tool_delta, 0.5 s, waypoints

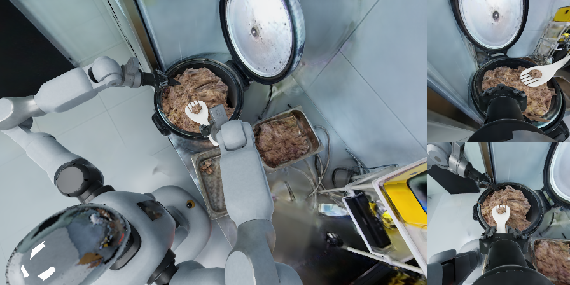R -28 857 311, -29 84 45, 89 7 45, 35. L -146 907 515, 78 59 20, 25 0 -97, 0. Camera 1219, 0 96 27, 100 0 0

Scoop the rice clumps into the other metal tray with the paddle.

R497500509500500500465 L490502507500500500500
